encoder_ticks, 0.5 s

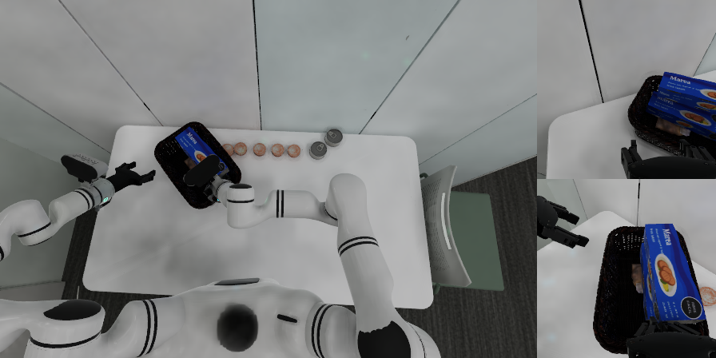R joints 74 116 -139 -83 -142 -66 232, 341 136 142, 36 39 -84, 70 -71 -3, 2. L joints -13 -40 -31 -100 157 4 -61, 368 360 172, 62 -25 -74, -37 -93 1, 61. Camera 122 -55 958, 28 2 -96, 3 -100 -1
2891,3364,470,1107,433,1295,4682,2,1898,1594,1692,912,3833,2091,1358,61

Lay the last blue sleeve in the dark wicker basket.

2892,3385,404,1169,414,1372,4726,0,1898,1594,1692,912,3834,2091,1358,62
